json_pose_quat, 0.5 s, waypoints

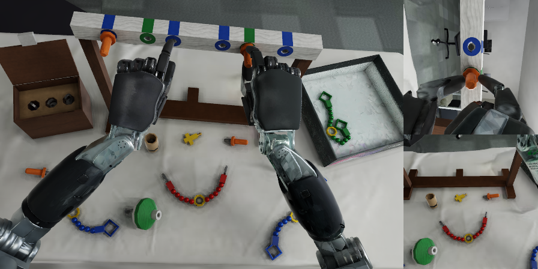R 484 -106 337, 97 20 -17, 18 0 98, 16, tips 9 19 126, 9 69 143, -2 35 87, -18 32 83, -36 29 82. L 483 24 332, 91 -40 0, 0 0 100, 45, tips -7 4 126, -6 76 145, 4 34 85, 21 31 80, 37 31 78. Camera 154 1 757, 40 -7 -91, -1 -100 7
{"right": {"position": [0.484, -0.106, 0.337], "rotation": [0.398, 0.496, 0.583, 0.506], "gripper": 0.016, "thumb": [0.009, 0.019, 0.126], "index": [0.009, 0.069, 0.143], "middle": [-0.002, 0.035, 0.087], "ring": [-0.018, 0.032, 0.083], "little": [-0.036, 0.029, 0.082]}, "left": {"position": [0.483, 0.024, 0.332], "rotation": [0.593, 0.592, 0.384, 0.388], "gripper": 0.045, "thumb": [-0.007, 0.004, 0.126], "index": [-0.006, 0.076, 0.145], "middle": [0.004, 0.034, 0.085], "ring": [0.021, 0.031, 0.080], "little": [0.037, 0.031, 0.078]}}

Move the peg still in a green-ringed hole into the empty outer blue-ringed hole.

{"right": {"position": [0.484, -0.106, 0.336], "rotation": [0.396, 0.495, 0.584, 0.507], "gripper": 0.000, "thumb": [0.009, 0.020, 0.126], "index": [0.009, 0.067, 0.142]}, "left": {"position": [0.525, 0.004, 0.333], "rotation": [0.592, 0.592, 0.387, 0.386], "gripper": 0.051, "thumb": [-0.007, 0.005, 0.126]}}
